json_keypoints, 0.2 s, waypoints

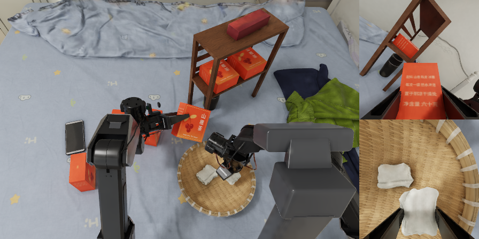R 275 -18 73, 1 -6 -100, 58 -81 6, 43. L 436 149 212, 35 -93 -14, -64 -35 69, 49. Camera 0 194 876, 53 -4 -85, -4 -100 2
{"right": {"points": [273.4, -10.5, 192.8, 256.6, 7.8, 71.3, 292.8, -43.2, 74.8]}, "left": {"points": [394.2, 260.5, 228.8, 414.2, 137.4, 235.5, 458.2, 161.3, 188.2]}}

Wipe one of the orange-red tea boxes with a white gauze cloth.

{"right": {"points": [274.5, -21.5, 230.0, 277.9, -10.3, 110.1, 288.1, -27.5, 110.5]}, "left": {"points": [394.0, 260.2, 228.9, 427.7, 144.6, 220.9, 444.4, 153.7, 202.9]}}
